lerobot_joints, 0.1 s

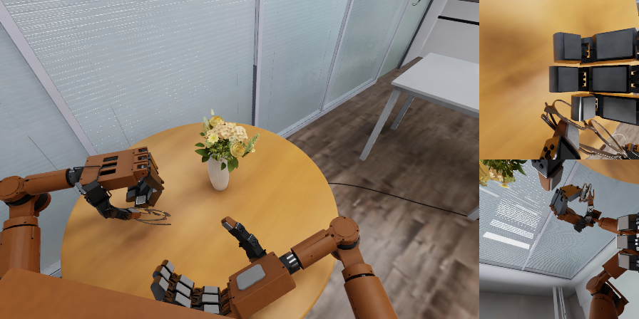R joints 116 -107 -97 -60 64 111 132, 320 126 232, 68 53 51, 73 -40 -55, 114, tips -129 -30 147, -226 -162 111, -203 -195 109, -176 -221 95. L joints -83 -68 -129 100 -112 -95 -112, 378 364 176, -27 1 -96, 92 -28 -26, 0, tips -137 71 117, -111 79 93, -68 86 98, -47 111 88. Torso joints 576. Base. Head 12 46. Camera 83 12 737, 69 15 -71, 19 -98 -2
{"right_j1.pos": 116.0, "right_j2.pos": -107.4, "right_j3.pos": -96.6, "right_j4.pos": -59.6, "right_j5.pos": 63.7, "right_j6.pos": 111.2, "right_j7.pos": 132.4, "right_grip.pos": 100, "right_thumb_x.pos": -128.6, "right_thumb_y.pos": -30.2, "right_thumb_z.pos": 147.2, "right_index_x.pos": -226.3, "right_index_y.pos": -162.3, "right_index_z.pos": 111.2, "right_middle_x.pos": -203.1, "right_middle_y.pos": -194.5, "right_middle_z.pos": 108.5, "right_ring_x.pos": -176.5, "right_ring_y.pos": -221.3, "right_ring_z.pos": 95.0, "left_j1.pos": -82.8, "left_j2.pos": -68.1, "left_j3.pos": -129.2, "left_j4.pos": 99.7, "left_j5.pos": -111.7, "left_j6.pos": -95.0, "left_j7.pos": -112.4, "left_grip.pos": 0, "left_thumb_x.pos": -137.1, "left_thumb_y.pos": 70.6, "left_thumb_z.pos": 116.6, "left_index_x.pos": -111.2, "left_index_y.pos": 79.1, "left_index_z.pos": 93.2, "left_middle_x.pos": -67.6, "left_middle_y.pos": 86.0, "left_middle_z.pos": 97.9, "left_ring_x.pos": -46.7, "left_ring_y.pos": 111.0, "left_ring_z.pos": 87.8, "t1.pos": 576.3, "forward.pos": 0.0, "left.pos": 0.0, "turn_left.pos": 0.0, "pan.pos": 11.5, "tilt.pos": 45.8}

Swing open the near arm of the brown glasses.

{"right_j1.pos": 117.9, "right_j2.pos": -108.5, "right_j3.pos": -99.7, "right_j4.pos": -55.7, "right_j5.pos": 65.0, "right_j6.pos": 107.1, "right_j7.pos": 132.5, "right_grip.pos": 100, "right_thumb_x.pos": -128.8, "right_thumb_y.pos": -29.9, "right_thumb_z.pos": 147.3, "right_index_x.pos": -225.6, "right_index_y.pos": -161.9, "right_index_z.pos": 111.9, "right_middle_x.pos": -202.9, "right_middle_y.pos": -194.4, "right_middle_z.pos": 108.8, "right_ring_x.pos": -176.1, "right_ring_y.pos": -221.0, "right_ring_z.pos": 95.4, "left_j1.pos": -87.8, "left_j2.pos": -68.7, "left_j3.pos": -122.7, "left_j4.pos": 102.7, "left_j5.pos": -106.1, "left_j6.pos": -91.8, "left_j7.pos": -125.6, "left_grip.pos": 0, "left_thumb_x.pos": -137.1, "left_thumb_y.pos": 70.6, "left_thumb_z.pos": 116.6, "left_index_x.pos": -111.5, "left_index_y.pos": 79.3, "left_index_z.pos": 93.2, "left_middle_x.pos": -67.3, "left_middle_y.pos": 85.7, "left_middle_z.pos": 97.7, "left_ring_x.pos": -46.1, "left_ring_y.pos": 110.2, "left_ring_z.pos": 87.3, "t1.pos": 576.3, "forward.pos": 0.0, "left.pos": 0.0, "turn_left.pos": 0.0, "pan.pos": 11.5, "tilt.pos": 45.8}
